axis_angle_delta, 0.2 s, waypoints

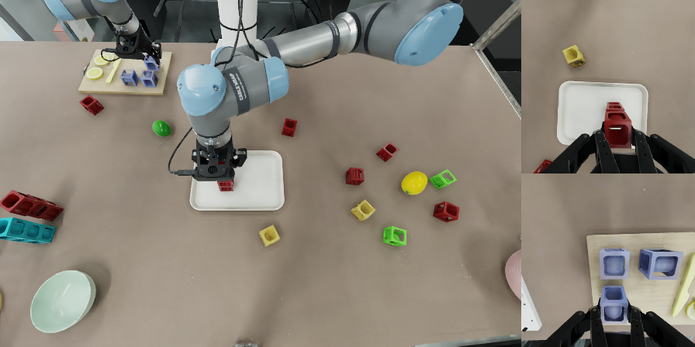R -5 -362 55, -26 1 -97, -7 -100 0, 45. L 530 -55 129, 0 1 -100, -1 -100 -1, 45. Camera 804 10 700, -41 7 -91, 5 100 5

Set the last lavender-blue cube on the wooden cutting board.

right position: 0.0 0.1 -1.1; rotation: 0.92 0.13 0.36 0.1; gripper: 0.5
left position: 0.1 -0.3 -1.0; rotation: -0.96 -0.25 -0.08 0.1; gripper: 0.5
